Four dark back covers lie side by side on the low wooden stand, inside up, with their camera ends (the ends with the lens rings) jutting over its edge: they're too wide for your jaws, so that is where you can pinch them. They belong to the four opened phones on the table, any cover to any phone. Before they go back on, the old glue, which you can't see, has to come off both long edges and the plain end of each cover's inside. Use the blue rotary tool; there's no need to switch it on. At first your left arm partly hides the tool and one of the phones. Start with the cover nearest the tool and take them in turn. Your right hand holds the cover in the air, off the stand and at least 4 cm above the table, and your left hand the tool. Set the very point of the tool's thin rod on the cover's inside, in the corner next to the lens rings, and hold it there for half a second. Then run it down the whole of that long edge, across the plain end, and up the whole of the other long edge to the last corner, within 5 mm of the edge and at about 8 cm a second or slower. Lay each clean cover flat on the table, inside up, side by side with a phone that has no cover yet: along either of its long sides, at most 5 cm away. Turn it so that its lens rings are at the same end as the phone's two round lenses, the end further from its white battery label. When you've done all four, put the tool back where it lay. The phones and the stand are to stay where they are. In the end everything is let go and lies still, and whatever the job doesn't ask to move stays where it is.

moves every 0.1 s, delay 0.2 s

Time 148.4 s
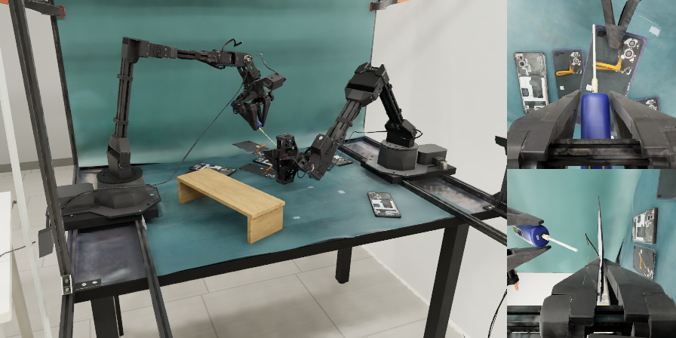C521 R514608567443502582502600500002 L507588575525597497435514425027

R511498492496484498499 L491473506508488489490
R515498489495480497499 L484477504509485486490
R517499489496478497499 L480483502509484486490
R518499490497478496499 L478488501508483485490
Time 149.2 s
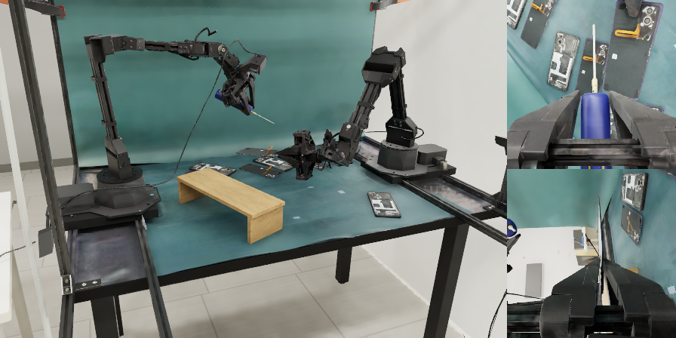C521 R524607562414513549512599494002 L497576573550583524472542413027

R519504489499477494499 L473504498505484484490
R519504490500478494499 L473508498504485483490
R519504490500478494499 L472511498504485483490
R520505490500477494499 L473514497502485483490
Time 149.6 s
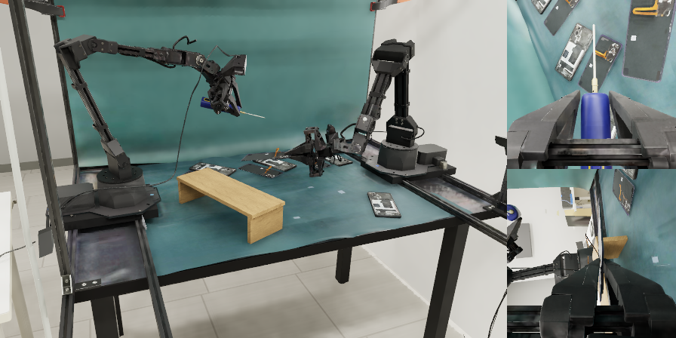C521 R529607560406519527518598495002 L489577571559572537495549413027

R520505492500478493499 L474516496501486483490
R519506494501479493499 L475517497500487482490
R519507495502479493499 L475519498500487482490
R519508496502479493499 L478519501497486483490
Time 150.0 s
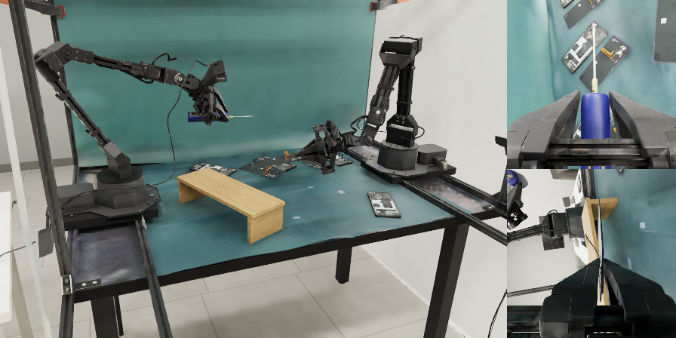C521 R536607555403525500525597500002 L480581568566557548520548415027

R519507495503479493499 L480520502495486483490
R519508495503479493499 L479520510494484486490
R520508495503479493499 L476522517492482488490
R519509495504479493499 L471523523491481492490
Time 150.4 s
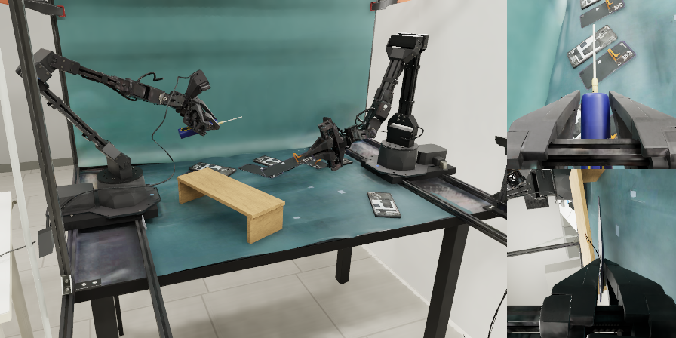C521 R544607552410532472531595509002 L471587568568544558546535419027

R519509495505480494499 L468524525491481495490
R513509498504486495499 L476520520494487498490
R513509497504486495499 L476520519494487499490
R514508496504484495499 L473522519493486499490
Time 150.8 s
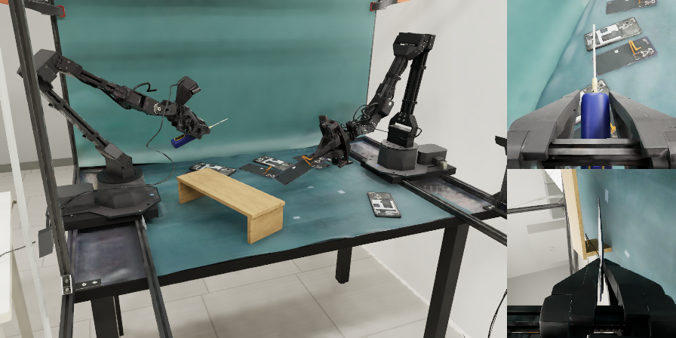C521 R549607550420538454532593519002 L462592575559544567565523428027

R512508498504488496499 L475520516494488500490
R513508498504487496499 L472522516494487500490
R515509496504485495499 L470523516493485499490
R511508499504488495499 L473521514494487500490
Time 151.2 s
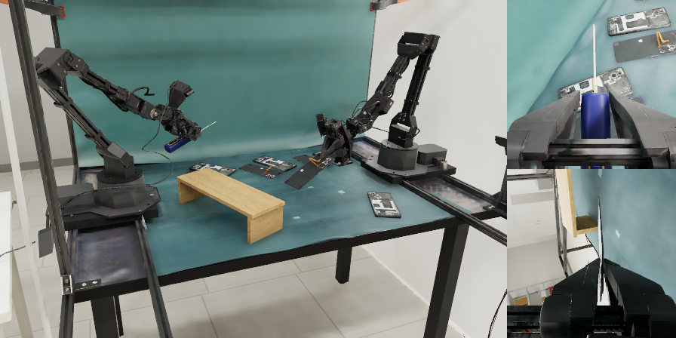C521 R554607548429541443532591526002 L455597580551547572575517436027

R510506498504487496499 L471521513493486499490
R511504495504484496499 L468524512492484499490
R508503496503487497499 L471522511493486499490
R508502497503487498499 L470523509493486499490
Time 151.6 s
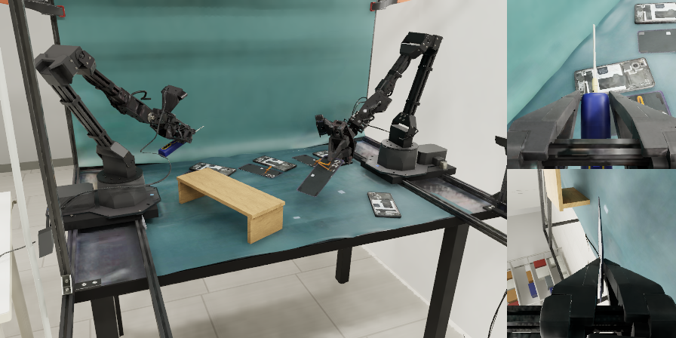C521 R559609547442547433530588536001 L445602584539551576585511449027

R509503496503485497499 L467525509493485499490
R507502497502488497499 L471523507493487499490
R507502497503488497499 L471526506493487499490
R509503496503486497499 L471531505492487499490
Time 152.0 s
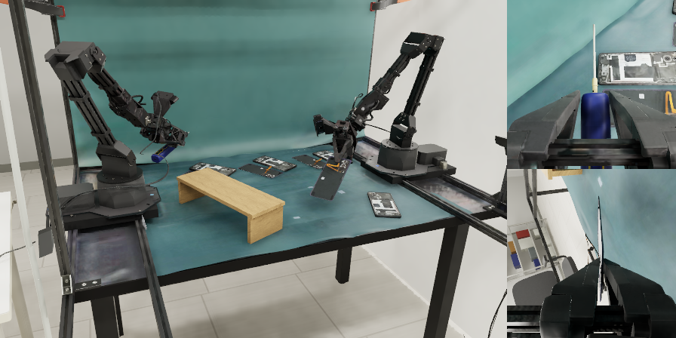C521 R565609545457552426524586546002 L434609588527556579594504465027

R507503496503488497499 L473529504493488499490
R508503496503486497499 L479531502493490499490
R510504495504484496499 L486534501493492499490
R512504495504482496499 L490536500493493500490
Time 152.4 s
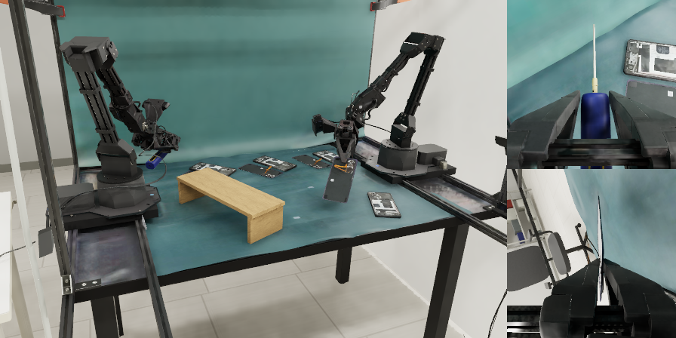C521 R570609544473556422515583554002 L426617589518560578598500478027

R511504496504484497499 L491533499493494501490
R506504497503489497499 L494524498495497501490
R501503497501494497499 L495520497496498501490
R499503497500497497499 L495518497497498502490
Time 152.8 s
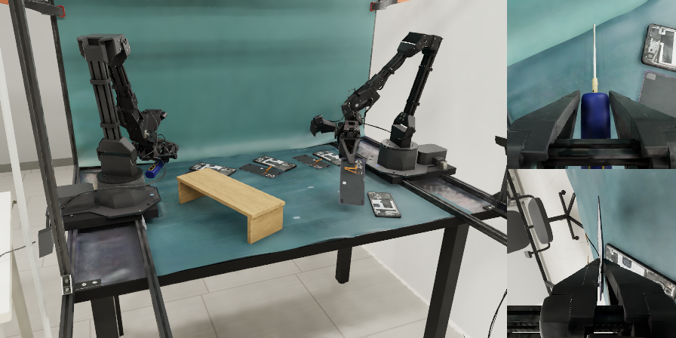C521 R574610543488560421506580560002 L424626590513565575599498484027

R498503497500498497499 L494519496496497502490
R498502497 L495517496496498502490
R498502497500499498499 L497514496496499502490
R497502497 L497513496497499502490
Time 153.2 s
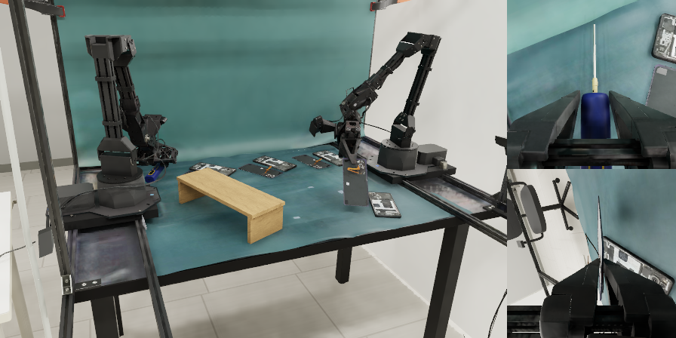C521 R575610543492561421504579561002 L422630589510567574599499488027

R496501497 L497513496497499502490
R495501497 L497513497498499502490
R495501497499501498499 L498511497
R496501497 L499509497
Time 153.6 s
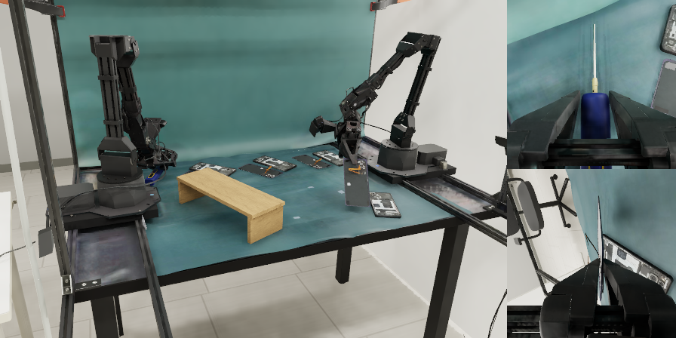C521 R575610543492562422503579562002 L421633589508568573600499490027

R498501498 L499506497
L500506497
L500506497
L500506497
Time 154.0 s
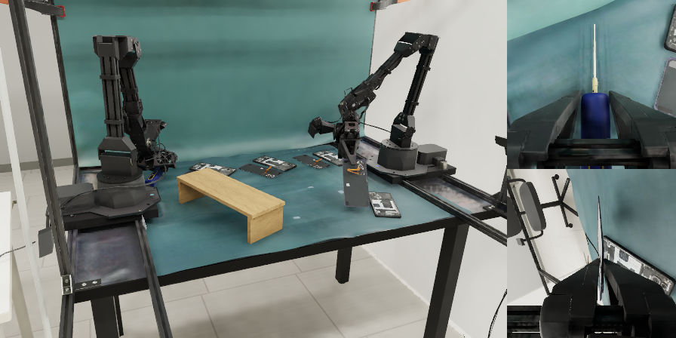C521 R574610542493561421505579561002 L421633589507568573600500491027

L500504498
L499503498
L500501499
L500501499
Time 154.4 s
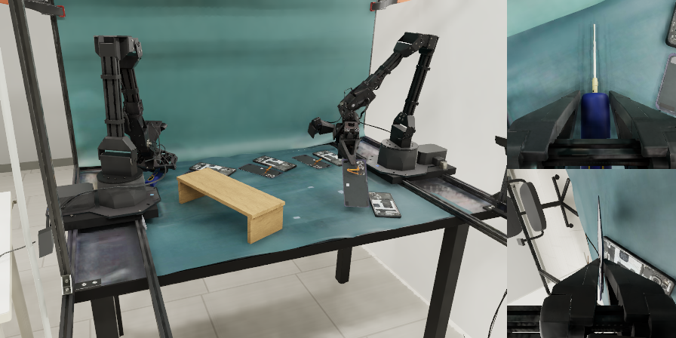C521 R574610542493561421505579561002 L421635589507569572599500490027

hold
R500506500 L499500499499500500514
R500512500 L499500499499500500505
R500515500 L499499500500500500521
R502517501500501499499 L499497501501500500515
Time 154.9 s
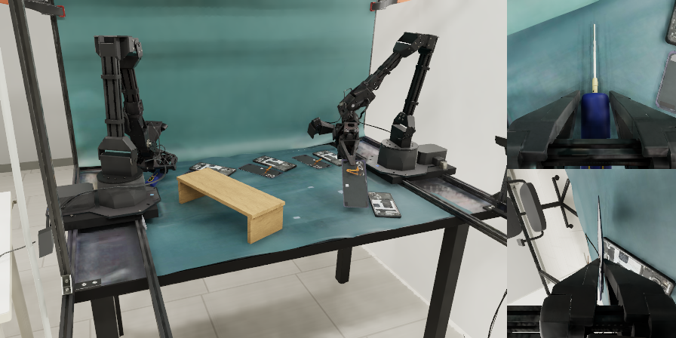C521 R574611542492561421504579561002 L421635588507570571599501489034

R504513501500501498514 L499497501500500500513
R504509502501500498511 L500496500500500500505
R504510504503500499523 L499498500
R505514506505500499515
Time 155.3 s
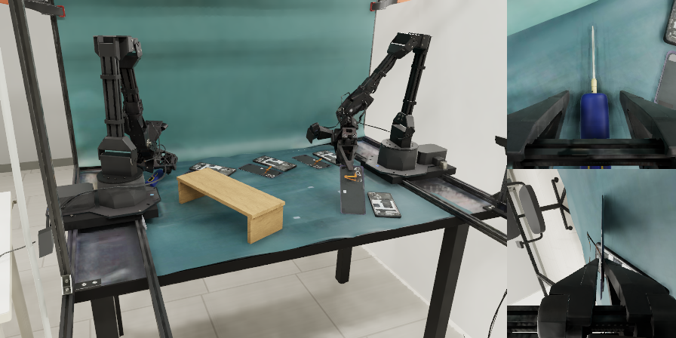C521 R573615542492561421505579561012 L422634588508569572599501489051

R505518507506499499524
R507521507506499499516
R507522505506499499522
R506522504506499499514
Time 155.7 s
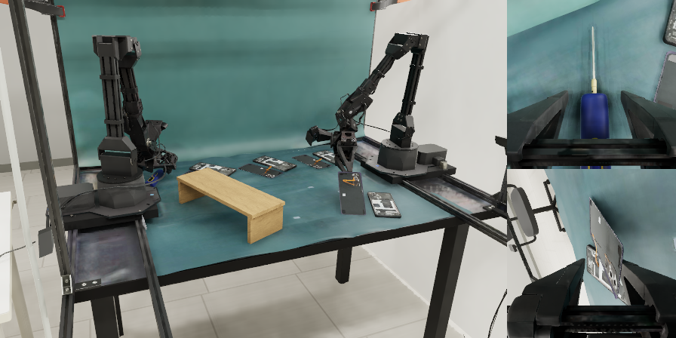C521 R573620544492566425506575565041 L422634588508569572599501489052

R506522503506499498514
R506521503505499498507
R506515506510500498500
R506510508514500498500
